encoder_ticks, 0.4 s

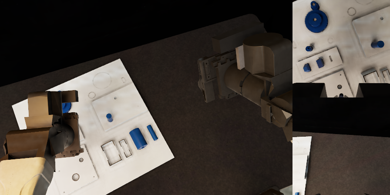R joints 1 71 70 -41 1 0, 333 -248 220, 74 0 -67, 0 -100 1, 73. L joints -18 100 83 -53 0 0, 341 135 108, 31 -11 -94, -31 -95 1, 10. Camera 162 16 756, 34 -16 -93, -40 -92 1
2056,2856,2850,1580,2058,2048,73,1840,3191,2996,1443,2053,2044,10

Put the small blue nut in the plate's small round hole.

2056,2856,2850,1580,2058,2048,73,1841,3258,2981,1428,2052,2050,0
